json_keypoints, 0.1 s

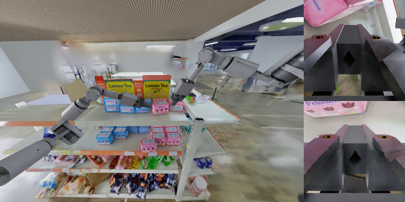R 669 -154 492, 35 26 -90, 17 -96 -21, 0. L 669 43 476, 29 -83 -47, -30 -55 78, 0. Base. Camera 96 -1 792, 90 2 -44, 1 -100 -1
{"right": {"points": [627.2, -185.3, 600.4, 667.3, -144.1, 494.6, 670.8, -163.4, 490.3]}, "left": {"points": [633.7, 143.0, 532.1, 666.0, 37.6, 483.6, 672.1, 48.5, 468.0]}, "base": [0.0, 0.0, 0.000]}

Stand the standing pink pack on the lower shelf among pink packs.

{"right": {"points": [636.2, -184.9, 599.6, 678.6, -145.8, 493.9, 682.1, -165.1, 490.1]}, "left": {"points": [639.3, 140.0, 532.8, 673.8, 35.9, 483.2, 679.8, 47.2, 467.8]}}
